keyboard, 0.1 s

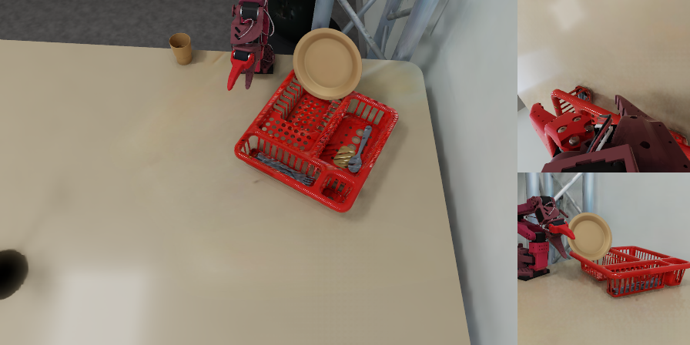R -31 644 548, -7 85 -52, 42 49 76, 79. Camera 740, 0 89 45, 100 0 0

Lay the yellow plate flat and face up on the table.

> d13 r14 s6 k1 e1 l4 x20
